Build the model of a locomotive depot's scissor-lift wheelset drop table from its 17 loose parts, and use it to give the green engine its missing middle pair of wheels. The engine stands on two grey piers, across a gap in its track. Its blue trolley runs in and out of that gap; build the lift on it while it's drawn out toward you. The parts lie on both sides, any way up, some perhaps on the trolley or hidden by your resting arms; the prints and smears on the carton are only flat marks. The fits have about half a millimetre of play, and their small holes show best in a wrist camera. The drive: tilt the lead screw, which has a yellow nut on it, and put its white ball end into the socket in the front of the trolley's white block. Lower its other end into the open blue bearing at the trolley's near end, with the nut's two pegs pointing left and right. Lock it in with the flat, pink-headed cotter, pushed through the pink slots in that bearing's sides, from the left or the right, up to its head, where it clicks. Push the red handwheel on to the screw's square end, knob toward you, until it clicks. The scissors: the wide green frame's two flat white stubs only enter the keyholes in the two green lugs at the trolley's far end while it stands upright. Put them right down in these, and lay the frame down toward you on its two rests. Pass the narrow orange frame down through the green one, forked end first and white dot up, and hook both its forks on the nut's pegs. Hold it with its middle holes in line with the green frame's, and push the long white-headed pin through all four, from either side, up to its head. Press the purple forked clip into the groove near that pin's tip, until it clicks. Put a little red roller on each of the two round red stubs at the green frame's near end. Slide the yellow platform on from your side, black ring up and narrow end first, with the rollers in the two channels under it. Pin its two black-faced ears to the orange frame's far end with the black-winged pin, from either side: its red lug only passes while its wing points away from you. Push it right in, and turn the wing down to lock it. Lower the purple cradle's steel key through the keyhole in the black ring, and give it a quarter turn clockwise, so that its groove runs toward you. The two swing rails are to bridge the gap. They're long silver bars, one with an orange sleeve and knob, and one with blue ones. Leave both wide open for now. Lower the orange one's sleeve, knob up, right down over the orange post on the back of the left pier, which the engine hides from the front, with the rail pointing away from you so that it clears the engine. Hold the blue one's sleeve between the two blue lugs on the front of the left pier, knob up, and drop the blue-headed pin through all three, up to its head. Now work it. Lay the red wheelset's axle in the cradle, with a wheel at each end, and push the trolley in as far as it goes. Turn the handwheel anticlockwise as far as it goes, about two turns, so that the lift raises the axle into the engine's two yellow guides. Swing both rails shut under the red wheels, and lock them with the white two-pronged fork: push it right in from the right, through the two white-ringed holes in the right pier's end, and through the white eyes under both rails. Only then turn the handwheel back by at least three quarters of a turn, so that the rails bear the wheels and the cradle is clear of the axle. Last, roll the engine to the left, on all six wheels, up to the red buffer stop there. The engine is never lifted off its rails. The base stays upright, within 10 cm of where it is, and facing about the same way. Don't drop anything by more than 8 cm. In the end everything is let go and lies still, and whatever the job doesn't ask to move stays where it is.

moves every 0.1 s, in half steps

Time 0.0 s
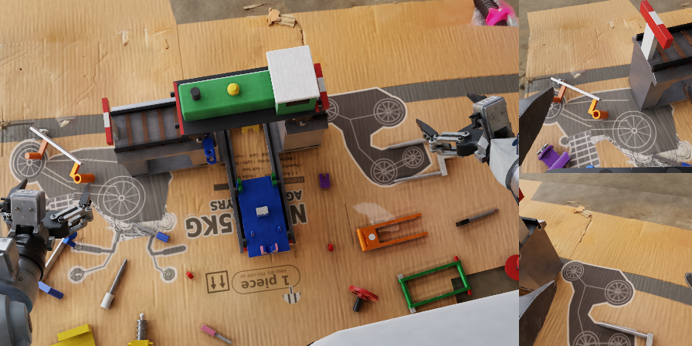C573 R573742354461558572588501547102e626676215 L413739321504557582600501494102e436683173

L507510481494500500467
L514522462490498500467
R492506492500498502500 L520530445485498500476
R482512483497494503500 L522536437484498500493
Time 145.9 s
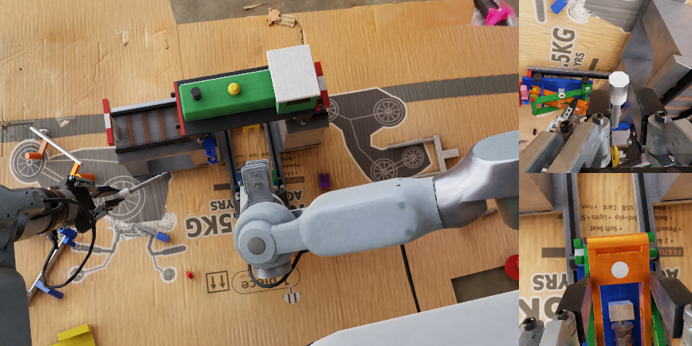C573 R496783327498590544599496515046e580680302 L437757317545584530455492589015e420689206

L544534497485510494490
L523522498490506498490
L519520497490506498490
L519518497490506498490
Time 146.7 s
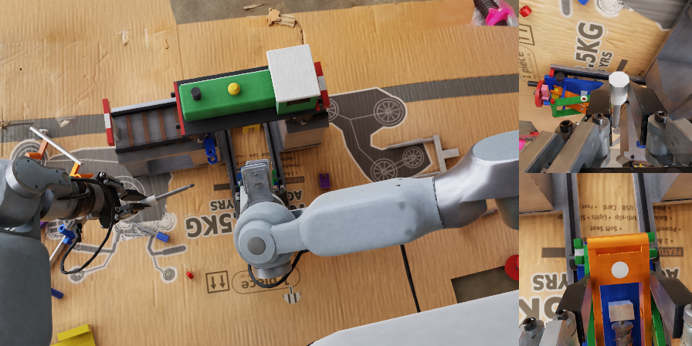C573 R496783327498590544599496515046e580680302 L446765316550586514463506593015e421691216

L511510499
L513510499496504499490e491496512
L511510497494504499490e488494514
L502506500
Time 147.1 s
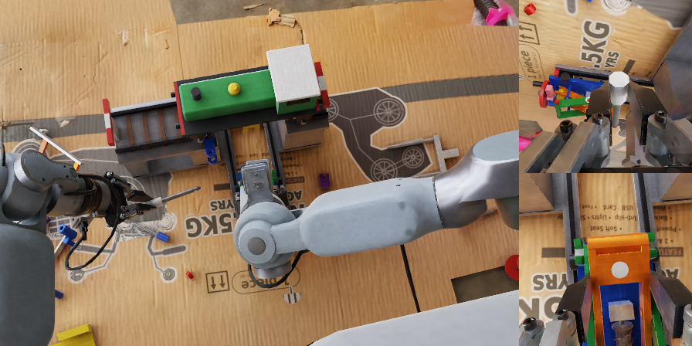C573 R496783327498590544599496515046e580680302 L448767315551586510465509593015e421691218

hold
hold
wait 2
L515514498510504502490
L530528495521508505490
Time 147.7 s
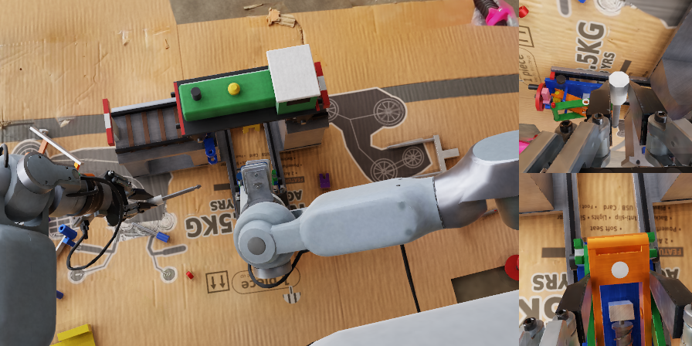C573 R496783327498590544599496515046e580680302 L449768316549586514467504594015e421691217

L547540485525512506490
L552542482527514509490
L551542484525514508490
L549538486521512505490
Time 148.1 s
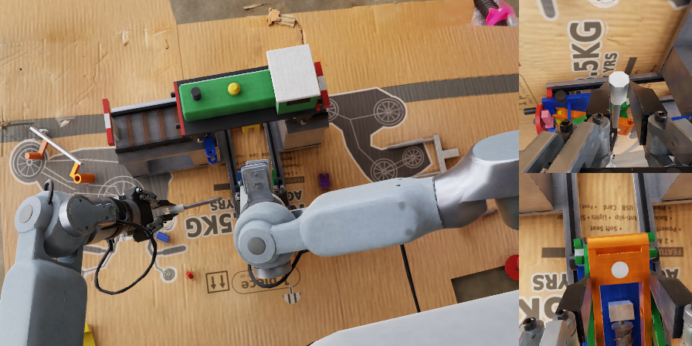C573 R496783327498590544599496515046e580680302 L457777315546585526476484596015e426693207

L536530488517510504490
L529526491514508503490
L524522494510506502490e521506483
L522518493508504502490e520506485
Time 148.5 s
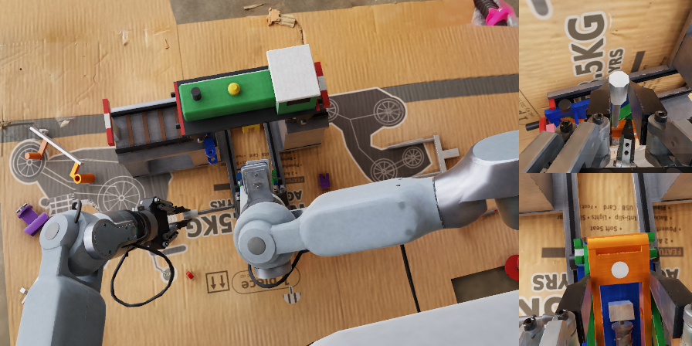C573 R496783327498590544599496515046e580680302 L463781314545584531482474595015e429694203

L516516494506502501490
L511512497506502501490
L513512497
L511514497
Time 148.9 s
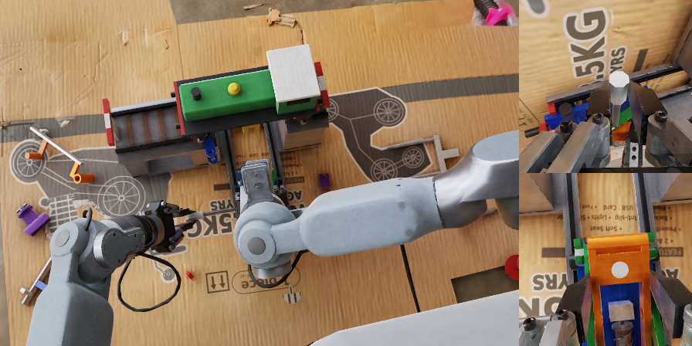C573 R496783327498590544599496515046e580680302 L465784313544583534483471594015e431694201

L511514497
L511512499
L508508500
L504504501
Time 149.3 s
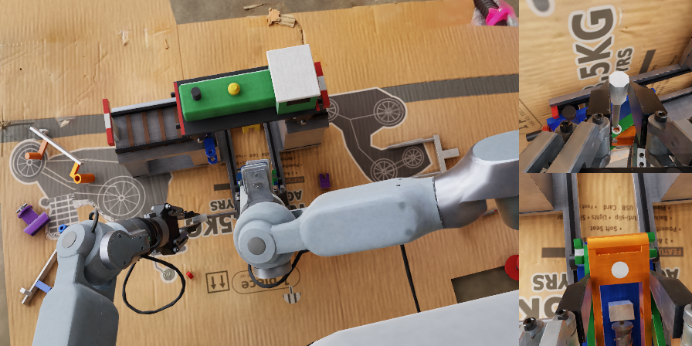C573 R496783327498590544599496515046e580680302 L466786313545583533483471594015e432695202

hold
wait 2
L503500503504500499490
L507500504505502497490
L509502498
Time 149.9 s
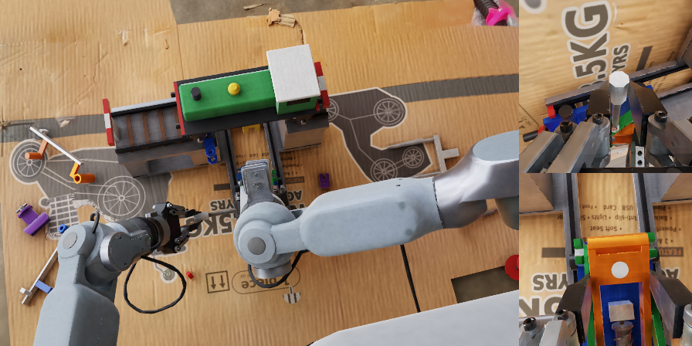C573 R496783327498590544599496515046e580680302 L467786314546582535483469594015e432695202

L508502500
L510500500
L510500502
L510498502
